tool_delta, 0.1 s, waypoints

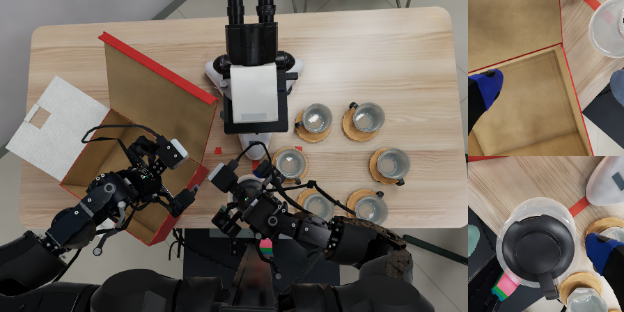R -42 779 29, -28 93 25, 66 0 75, 98. L -170 730 77, 38 88 30, 64 -1 -77, 100. Camera 926, -7 99 14, 100 7 0

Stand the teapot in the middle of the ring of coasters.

R500497501501499500501 L500496498501500499501
